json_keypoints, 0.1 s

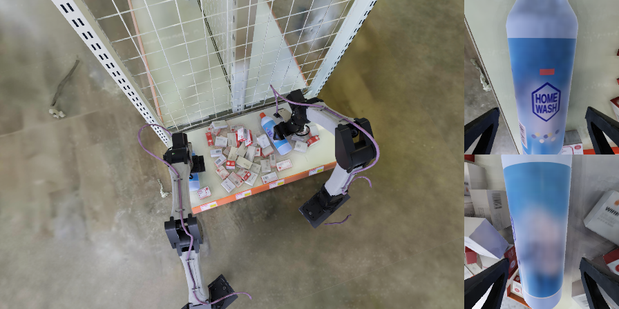R 329 -356 61, 12 29 -95, -16 -94 -31, 74. L 458 59 59, 8 -4 -100, -47 -88 0, 89. Camera 145 73 1075, 23 -18 -95, -62 -79 0
{"right": {"points": [314.2, -390.8, 174.5, 336.3, -311.7, 75.0, 321.1, -400.3, 46.0]}, "left": {"points": [448.2, 63.9, 178.7, 432.5, 10.8, 59.2, 483.5, 106.7, 59.2]}}

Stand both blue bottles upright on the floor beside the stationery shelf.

{"right": {"points": [319.2, -385.4, 160.0, 344.3, -306.8, 60.8, 329.8, -395.6, 31.8]}, "left": {"points": [450.0, 64.2, 163.2, 433.6, 10.8, 43.8, 485.0, 107.2, 43.6]}}
